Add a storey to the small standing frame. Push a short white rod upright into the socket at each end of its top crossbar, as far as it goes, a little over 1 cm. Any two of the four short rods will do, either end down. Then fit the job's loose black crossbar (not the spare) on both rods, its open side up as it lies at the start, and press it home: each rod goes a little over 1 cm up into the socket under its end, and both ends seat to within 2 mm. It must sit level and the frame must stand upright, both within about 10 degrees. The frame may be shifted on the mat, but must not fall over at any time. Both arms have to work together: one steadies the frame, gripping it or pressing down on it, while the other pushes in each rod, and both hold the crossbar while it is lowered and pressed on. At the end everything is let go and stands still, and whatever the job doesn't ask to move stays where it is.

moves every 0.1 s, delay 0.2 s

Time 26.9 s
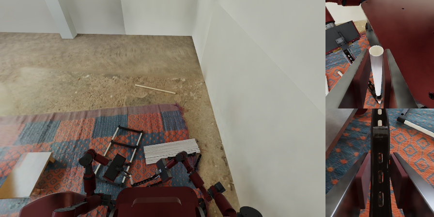C547 R497820355437574477465500594019e594788317 L459766340582549469465500406012e400789312

L502506499
L501504499500499500490
L501502500
hold
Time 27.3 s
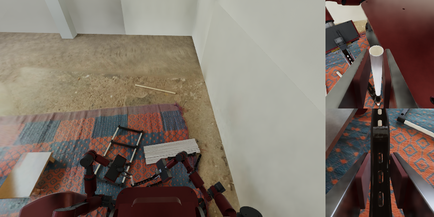C547 R497820355437574477465500594019e594788317 L460768339582549470466499406012e401790310

hold
hold
L495500502500501499490
L490500503500502498490
L488499503500503497490
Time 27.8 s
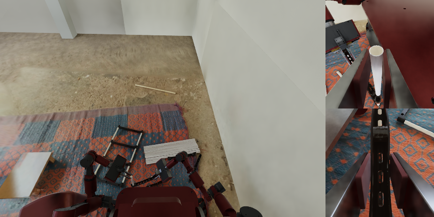C547 R497820355437574477465500594019e594788317 L460768339582548470465500406012e400790310

L488500504499503497490
L494504502499500499490
L501507500500498501490
L502506499
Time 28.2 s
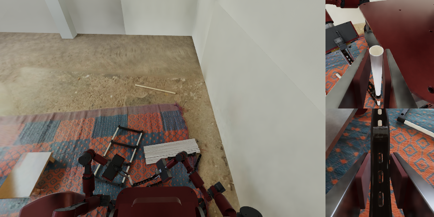C547 R497820355437574477465500594019e594788317 L456768340583545467463500407012e398790310

L502506499500498500490
L502505500
L501505500500499501490
L501505499
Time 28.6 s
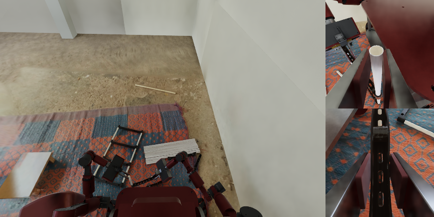C547 R497820355437574477465500594019e594788317 L456771340583546469466500406012e398791308

L501504499500499501490
L501505500
L501506500
L500504500
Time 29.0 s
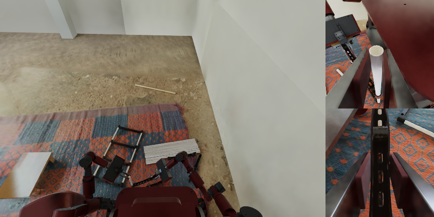C547 R497820355437574477465500594019e594788317 L456773340583547471467500406012e399792306

hold
hold
hold
L500502500
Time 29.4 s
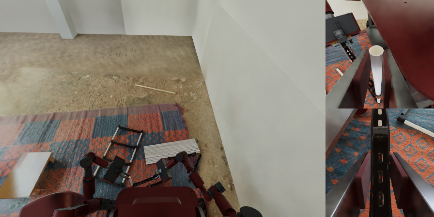C547 R497820355437574477465500594019e594788317 L456774340583547471467500406012e399792305

L500504500
L500505500
L500505500
L500503500
hold
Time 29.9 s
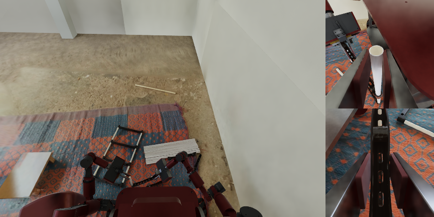C547 R497820355437574477465500594019e594788317 L457775340584547471467500406012e399793305

hold
hold
L499501500501500500514
hold
L500501500500500500493
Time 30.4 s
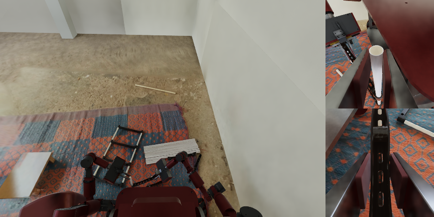C547 R497820355437574477465500594019e594788317 L457776340583547471467501406022e399793304

L500500500500500500489
hold
hold
hold
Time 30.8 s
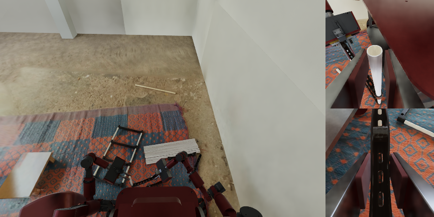C547 R497820355437574477465500594019e594788317 L457776340583547471467500406016e399793304

hold
L500506500
L501512500
L501524500
L501533499500500501500
L501537499
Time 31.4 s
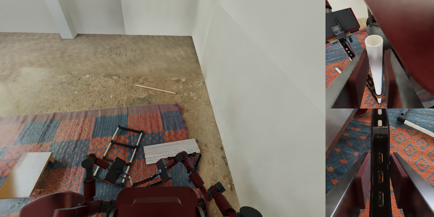C547 R497820355437574477465500594019e594788317 L457782340583547471467501406016e399794300

L502539499500499502500
L502540499
L501541499500500502500
L501533499
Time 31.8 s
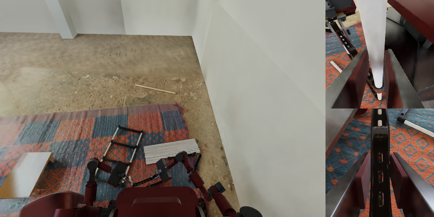C547 R497820355437574477465500594019e594788317 L457799340582549472467501405016e399798293

L501525499
L500517499
L500511499
R500500500500500500526 L500507500
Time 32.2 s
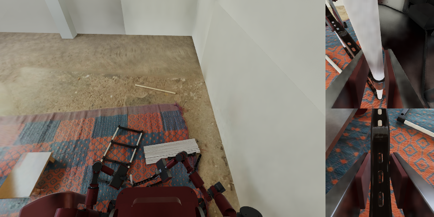C547 R497820355437574477465500594019e594788317 L458810340582550472467500406016e399799288

R500500500500500500526 L500504500
R500500500500500500512 L500503500
L500500500500500500500
L500500500
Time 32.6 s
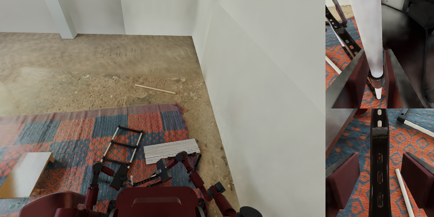C547 R497820355437574477465500594045e594788317 L458810340582549472467500406016e399799287

L500503501
hold
hold
hold
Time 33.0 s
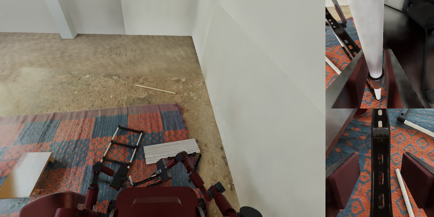C547 R497820355437574477465500594045e594788317 L458810339582549471467500406016e399799287

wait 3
R500495500500500500494 L500501500
R500491500500500500494 L500502500
R500482500
R500473500 L500502500
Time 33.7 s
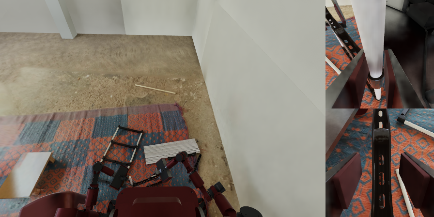C547 R497819354437574477465500594040e594787317 L458810340582549471467500406016e399799287

R506471501497502504500 L500502500
R511472502494504508500 L500502500
R522478504487507515500 L500503500
R530484504482509521500 L500503500
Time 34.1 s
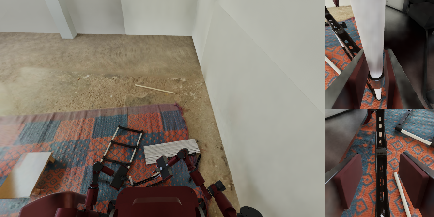C547 R499806355432569476468502595039e596787317 L458810340582549471467500406016e399799287

R536490505478511523500 L500502501
R538492506476511525500
R537492508474510524500
R535492508472509523500
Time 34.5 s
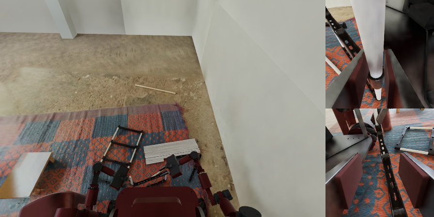C547 R513800358410532471478524595039e603792308 L458810340583548471467500406016e399799287

R532491509471507521500
R529490510471505520500
R523487512470503518500
R518486514469500516500 L499502500
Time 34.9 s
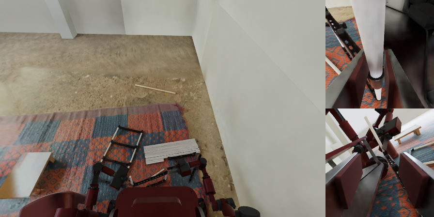C547 R528796362403490477476556579039e604795303 L458810340583548471467500406016e399799287

R509485516469497512500
R502484518469495509500
R495485518470493505500
R489487518471491501500
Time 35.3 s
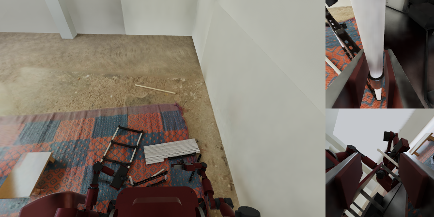C547 R533790369408463487461582543039e601793305 L458810340583548471467500406016e399799287

R483490519472489495500
R479494519471487490500
R479502519473488485500
R480509517476489481500
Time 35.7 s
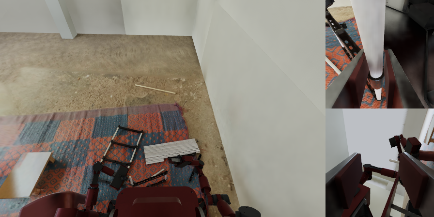C547 R526785377408463489464593494039e597790311 L458810340583548471467500406016e399799287

R484517514478491476500
R487523512480492473500
R491530511482495471500e503488517
R494534510483498470500e501489515
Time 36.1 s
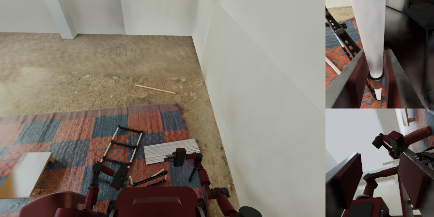C547 R518793383402492483501590456039e598786319 L458810340583548471467500406016e399799287

R497539508485501468500
R499542507487503466500
R501544507490506466500
R503547506493508465500
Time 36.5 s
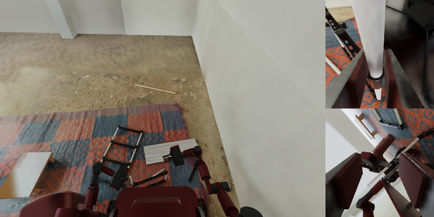C547 R516810387409536480540565436039e599782325 L458810340583548471467500406016e399799287

R503548505496510466500
R503547504498512466500
R503542503500512470500
R503537503502510474500
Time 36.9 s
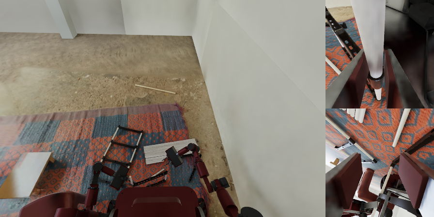C547 R518832389437577488555532423039e596780327 L458810340583548471467500406016e399799287

R502526502501507482500
R500515502501504489500
R501508501501502495500
hold
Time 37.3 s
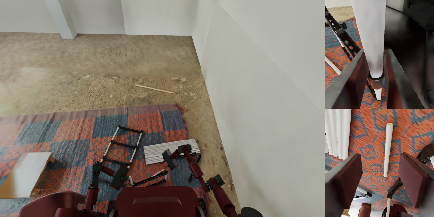C547 R519843390461592495552518417039e591779328 L458810340583548471467500406016e399799287

hold
hold
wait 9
R499506499500500500491
R498512498500500500491
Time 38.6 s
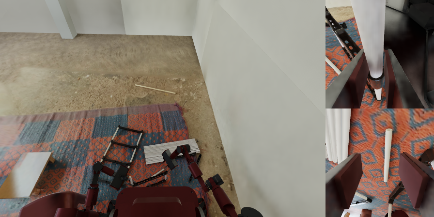C547 R518843390462592496552518417039e590779327 L458810340583548471467500406016e399799287

R496525496
R494535495500499500500
R494536494
R494533495
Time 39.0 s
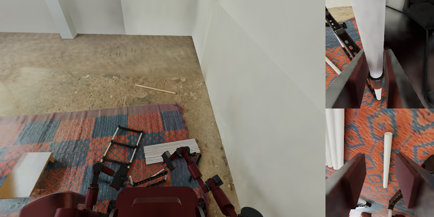C547 R517854389462592496553519417031e588780326 L458810340583548471467500406016e399799287

R495525497
R496517498
R497510499
R498507500
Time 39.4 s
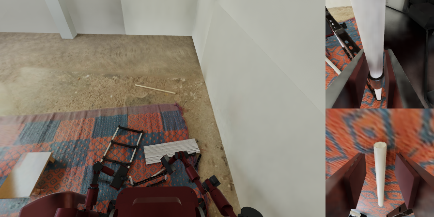C547 R516866387462592496553518417031e584780325 L458810340583548471467500406016e399799287

R499504501
R500502501
R499502501
R499502501
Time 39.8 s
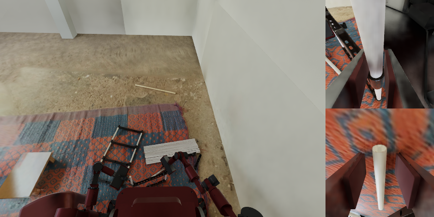C547 R515866388462592495552517417031e583779325 L458810340583548471467500406016e399799287

R499502501500499500469
R499502501500499500469
R500500500500500500489
R500500500500500500489
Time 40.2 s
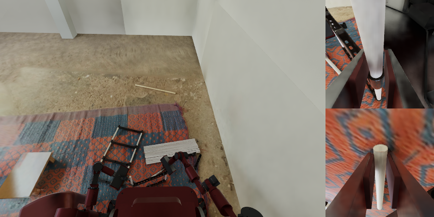C547 R515866388461592495553518417012e584780325 L458810340583548471467500406016e399799287

R503501501500499500489
hold
hold
hold
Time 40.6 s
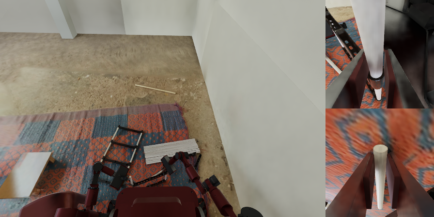C547 R517866387462592495553518417012e584780325 L458810340583548471467500406016e399799287

R500500500500500500514
R500500500500500500509
hold
hold
hold
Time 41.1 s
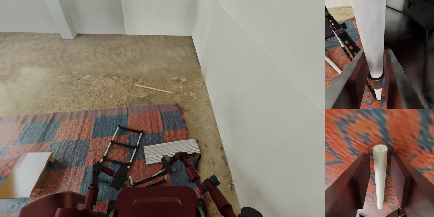C547 R517866387462592495553518417021e584780325 L458810340583548471467500406016e399799287

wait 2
R501502500
R500503500
hold
R500502500
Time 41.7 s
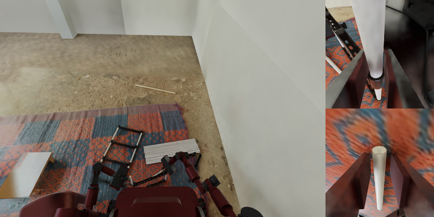C547 R517866387461592495553517417021e584780325 L458810340583548471467500406016e399799287

hold
R500501501
hold
hold
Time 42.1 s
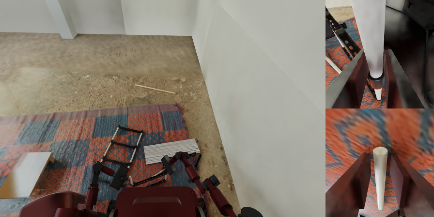C547 R517866388461592495553517417021e584780326 L458810340583548471467500406016e399799287

R500500501501499500479
R500500500501499500479
R502502499500500499488
R501500500500500500488
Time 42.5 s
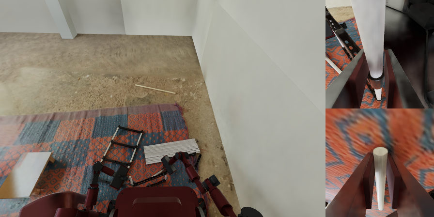C547 R517866388461592495553518417012e584780325 L458810340583548471467500406016e399799287

R500500500500500500488
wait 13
R500495500
R500489500
R501481502502499502490
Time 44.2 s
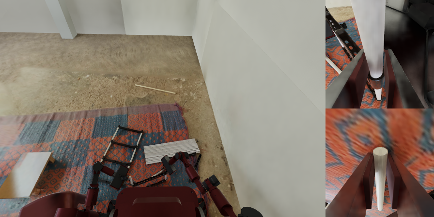C547 R517866388461592495553518417012e585780325 L458810340583548471467500406016e399799287

R502474503504498503490
R506467509509495507490
R508460515515491511490
R511462518520490513490
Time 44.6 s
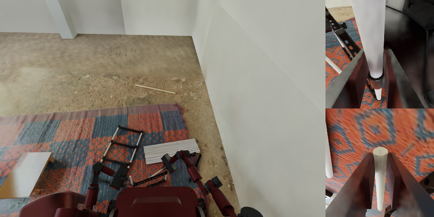C547 R517854390456590501556528422012e592783322 L458810340583548471467500406016e399799287

R511463521523489515490
R512460520526489515490
R512456518528489514490
R512453514530489512490
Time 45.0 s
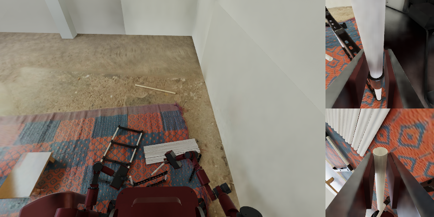C547 R521836398436574520557564449012e605789315 L458810340583548471467500406016e399799287

R510450511532490510490e516511475
R508450505531492507490e511511475
R506450500529494504490
R504447494531494501490
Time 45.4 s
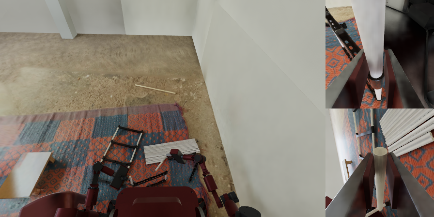C547 R525814403421548538551586496012e614794305 L458810340583548471467500406016e399799287

R503445489533494498490
R501450483531495494490
R499453479528496492490
R496457472527496488490
